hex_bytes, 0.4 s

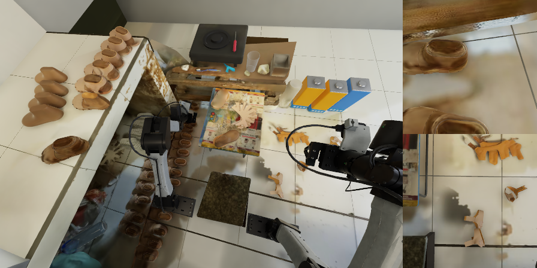R 326 480 114, 10 89 45, 97 0 -22, 98. L -176 853 506, 26 64 72, 94 0 -34, 97. Camera 1036, -10 92 37, 99 11 0

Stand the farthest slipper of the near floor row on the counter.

80080080080080080000076379DA4882E82780C001
